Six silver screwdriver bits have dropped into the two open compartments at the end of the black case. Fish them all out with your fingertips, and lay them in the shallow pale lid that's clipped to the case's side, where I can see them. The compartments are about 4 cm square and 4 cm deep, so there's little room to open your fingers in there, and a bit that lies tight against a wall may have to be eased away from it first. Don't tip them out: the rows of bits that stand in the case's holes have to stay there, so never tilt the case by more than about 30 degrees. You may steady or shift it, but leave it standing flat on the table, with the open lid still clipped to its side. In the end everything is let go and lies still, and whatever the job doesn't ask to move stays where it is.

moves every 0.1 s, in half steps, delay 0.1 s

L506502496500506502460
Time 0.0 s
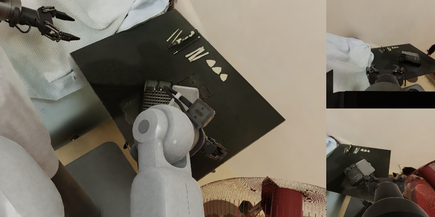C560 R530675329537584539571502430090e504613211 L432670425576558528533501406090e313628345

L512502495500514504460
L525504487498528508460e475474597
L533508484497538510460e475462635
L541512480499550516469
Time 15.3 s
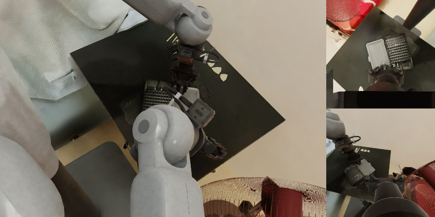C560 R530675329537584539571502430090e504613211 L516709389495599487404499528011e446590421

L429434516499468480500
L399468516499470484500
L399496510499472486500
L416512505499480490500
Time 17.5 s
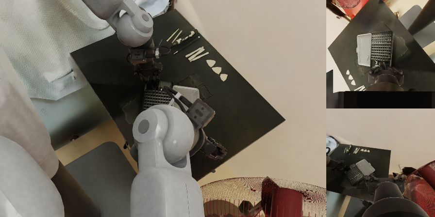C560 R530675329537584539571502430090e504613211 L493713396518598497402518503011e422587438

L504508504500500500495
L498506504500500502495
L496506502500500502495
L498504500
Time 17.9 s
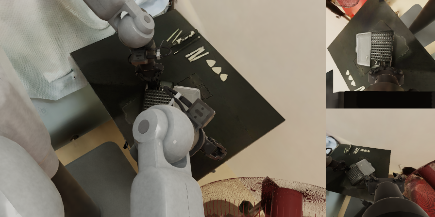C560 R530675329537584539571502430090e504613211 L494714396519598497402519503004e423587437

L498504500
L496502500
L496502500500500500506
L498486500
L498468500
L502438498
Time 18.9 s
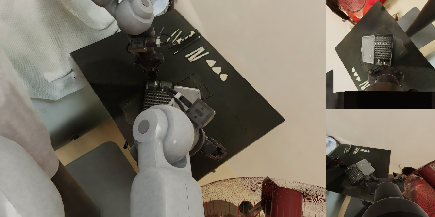C560 R530675329537584539571502430090e504613211 L494702397518598497402518503004e420579438

L504496498
L504496496
L502496498
L502496498
hold
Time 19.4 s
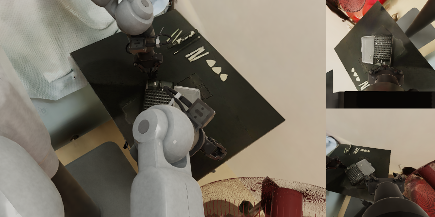C560 R530675329537584539571502430090e504613211 L494702396518598497402518503004e422578438

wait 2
L524500493500500504500
L547500485498502508500
L585502477497506514500
L603506476497506518500
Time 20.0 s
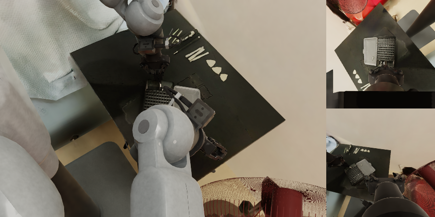C560 R530675329537584539571502430090e504613211 L500701393513599495401513505004e429579434

L611520478497504514500
L597536485499502514500
L556548495499502514500
L534548502499500510500
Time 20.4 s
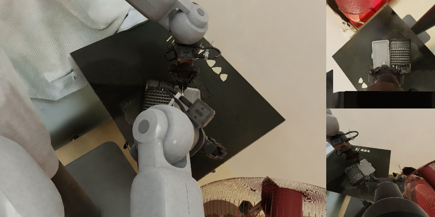C560 R530675329537584539571502430090e504613211 L519706387501600492401502511004e447585420

L509534511500498506500
L502520506
L498508504500500502514
L498506502500500502507
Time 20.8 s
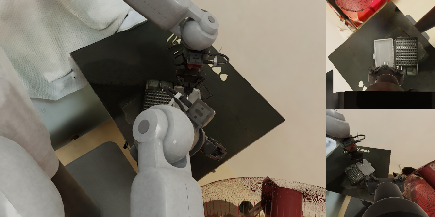C560 R530675329537584539571502430090e504613211 L522711387498600491401499510005e452590415

L498504500e496510502
L496504502e496510504
hold
hold
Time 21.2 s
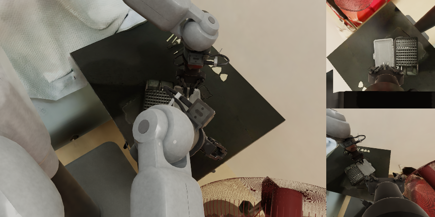C560 R530675329537584539571502430090e504613211 L522712387497600491401498511011e452591415

hold
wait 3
L494474504502502508500
L488450505503506516500
L467444518505508520500
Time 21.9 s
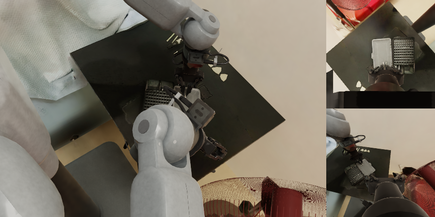C560 R530675329537584539571502430090e504613211 L519709388492599492401493511011e452591415

L436454533507510526500
L430480536507510526500
L440496529505508520500
L463502518501504512500
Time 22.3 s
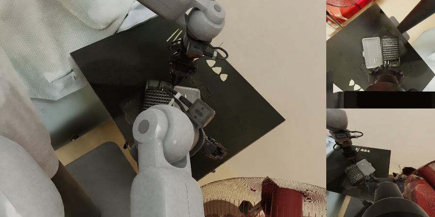C560 R530675329537584539571502430090e504613211 L508702394475597497405475517011e453585415

L479502509500502506500
L494500504
hold
hold
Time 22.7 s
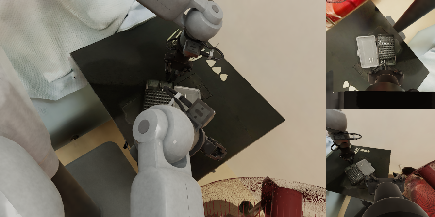C560 R530675329537584539571502430090e504613211 L504702396471596498406471518011e453586415

hold
L496504498
L496508498
L494512498
L496514500
L496512500
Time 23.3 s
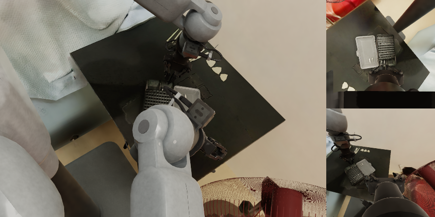C560 R530675329537584539571502430090e504613211 L503704396470595498406471518011e452586415

L496512502
L498512502
L496512502
L498512502
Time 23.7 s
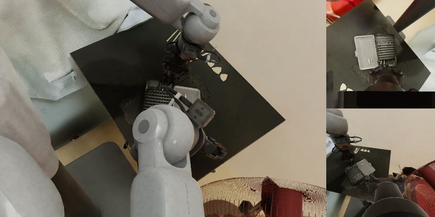C560 R530675329537584539571502430090e504613211 L503706396470595498406471518011e452587415

L498512500
L498512500
L498512502
L498512502
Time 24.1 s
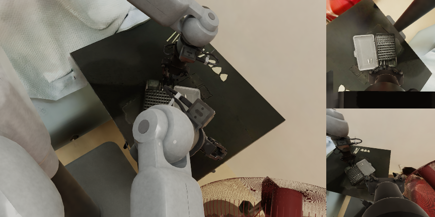C560 R530675329537584539571502430090e504613211 L502708396470595498406471518011e452589415

L496512500
L498512500
L498512502
L498512502
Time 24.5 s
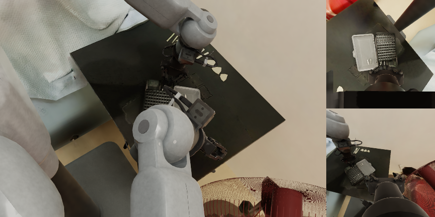C560 R530675329537584539571502430090e504613211 L501710396470595498406471518011e452590415

L498508500
L498508500
L498508500
L498508500
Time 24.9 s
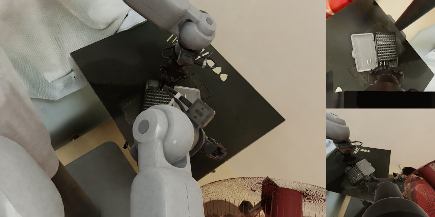C560 R530675329537584539571502430090e504613211 L501712396470595498406471518011e452591415

L500506502
L500506502
L500506500
L500506500
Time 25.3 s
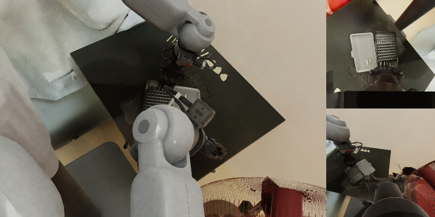C560 R530675329537584539571502430090e504613211 L500713396470595498406471518011e452591415

L500506502
L500508502
L500508502
L500500500
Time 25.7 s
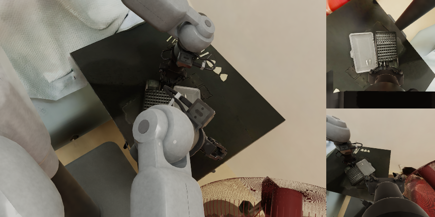C560 R530675329537584539571502430090e504613211 L500713395470595498406471518010e452592415

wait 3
L502504502
L502508502
L502506502502500500495
L500506502502500500495
L498506502500500500495
hold
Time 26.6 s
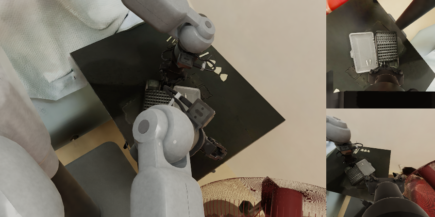C560 R530675329537584539571502430090e504613211 L500714396470595498406471518003e452592415

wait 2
L500486502500500500506
L500468500
L502438500
L506418496
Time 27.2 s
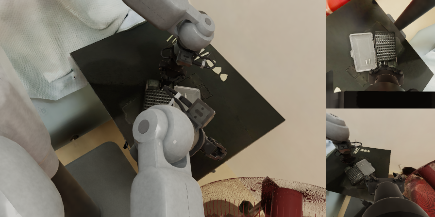C560 R530675329537584539571502430090e504613211 L500710396470595499406471518003e452589416

L506446496
L504482496
L498500496
hold
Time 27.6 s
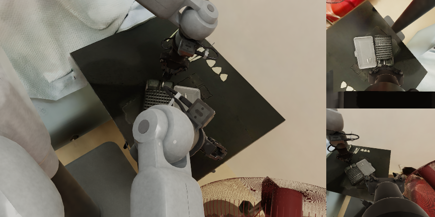C560 R530675329537584539571502430090e504613211 L501701396471596499406471518003e451584417

hold
L515500485494516498500
L534500472490532493500
L559502451485552487500
L573504440479564483500
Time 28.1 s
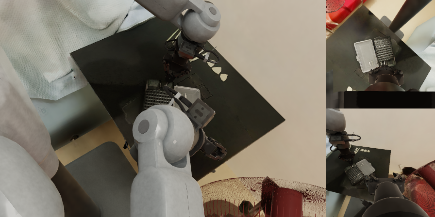C560 R530675329537584539571502430090e504613211 L505702392473596498410475536003e453584415

L569520442477564485500
L561536453479560485500
L537544474485546489500
L517542489490534493500e496544498
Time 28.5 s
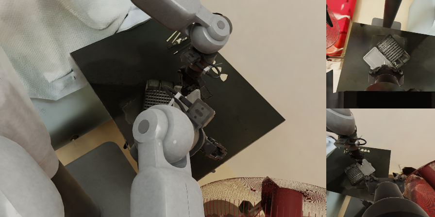C560 R530675329537584539571502430090e504613211 L518707381482598493434493575003e457588410

L504528500494518496500e492536506
L502514494494506498500
L504502498498504498514
L502500498500502498507
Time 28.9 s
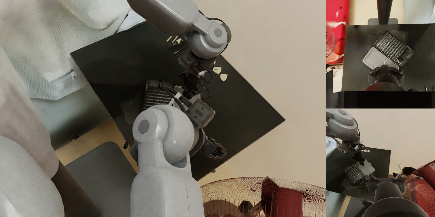C560 R530675329537584539571502430090e504613211 L519712381484598492444497583005e456593410

hold
hold
hold
hold
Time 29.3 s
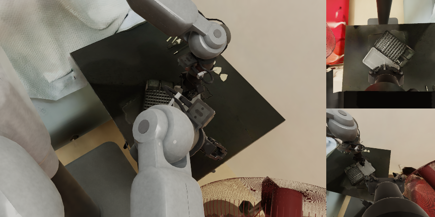C560 R530675329537584539571502430090e504613211 L519712381484598492444498583011e456593410

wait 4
L502486500496512496500
L500472502495524490500
L487458513493540484500
L473450519489554479500
L456464530487558477500
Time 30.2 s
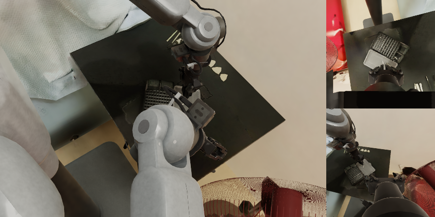C560 R530675329537584539571502430090e504613211 L518706383492599491465506593011e450587417

L448480535487558477500
L442496539493552484500
L448502539495544486500
L463504522493532490500
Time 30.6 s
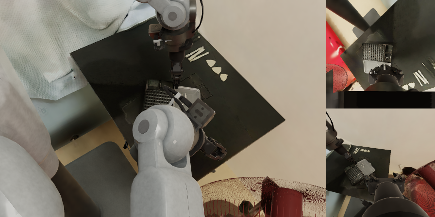C560 R530675329537584539571502430090e504613211 L511702391504599484506516599011e439575427

L473504517494520492500e492460500
L488502507498512496500e515450483
L487502513502506500500
L496502506
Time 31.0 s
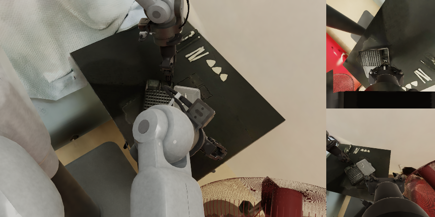C560 R530675329537584539571502430090e504613211 L507702393507598480521519596011e435570429

L496502506e508488492
Le511488491
hold
hold
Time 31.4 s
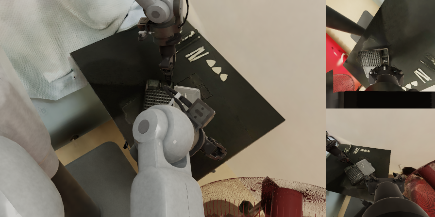C560 R530675329537584539571502430090e504613211 L506702394507598480521519596011e436569429

hold
hold
hold
hold
hold
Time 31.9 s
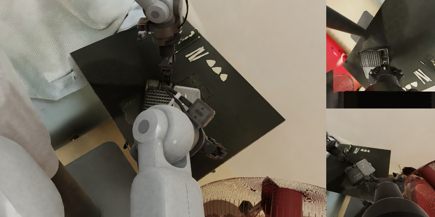C560 R530675329537584539571502430090e504613211 L506702394507598480521519596011e436569428

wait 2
L500506498
L502510496
L500512496e523488479
L500512498e527482475
L500510504502502500500
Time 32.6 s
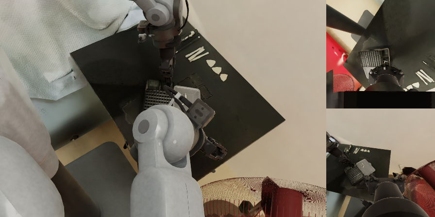C560 R530675329537584539571502430090e504613211 L506704393507598479521519596011e438568427

L502512504
L502512500
L500512498e515498489
L500512500e515496487
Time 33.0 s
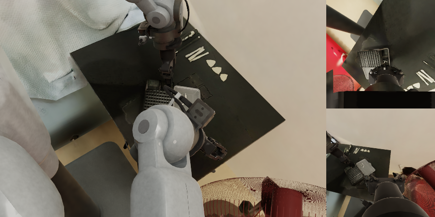C560 R530675329537584539571502430090e504613211 L506706393507598479521519596011e441568425

L500510502
L502510502
L502512498
L500514498
